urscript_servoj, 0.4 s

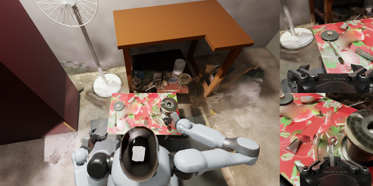R joints -1 13 -68 127 81 -28 22, 414 -178 87, 51 34 -79, 57 -82 1, 12. L joints 115 -81 -73 -136 -12 34 45, 296 325 121, 78 -22 -59, -27 -96 1, 102. Camera -118 -14 1293, 55 3 -83, 2 -100 -2
servoj([-0.0107, 0.2211, -1.1788, 2.2093, 1.4189, -0.4807, 0.3758]) # right
rq_move(226) # right
servoj([2.0070, -1.4100, -1.2677, -2.3729, -0.2166, 0.5969, 0.7877]) # left
rq_move(0) # left

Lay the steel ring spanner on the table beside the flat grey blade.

servoj([-0.1315, 0.3162, -1.2169, 2.0573, 1.2954, -0.3786, 0.3174]) # right
rq_move(255) # right
